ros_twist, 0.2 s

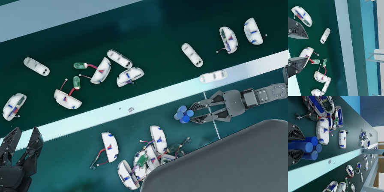R 188 -117 43, 5 91 -42, 100 -5 0, 21. L 264 329 199, 77 -23 -59, -27 -96 3, 42. Camera 164 52 837, 15 -5 -99, -31 -95 0

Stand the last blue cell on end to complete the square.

right_twist: {linear: {x: 0.000, y: 0.002, z: -0.006}, angular: {x: 0.00, y: 0.00, z: 0.00}}
right_gripper: {position: 0.010}
left_twist: {linear: {x: 0.000, y: 0.000, z: 0.000}, angular: {x: 0.00, y: 0.00, z: 0.00}}
left_gripper: {position: 0.043}
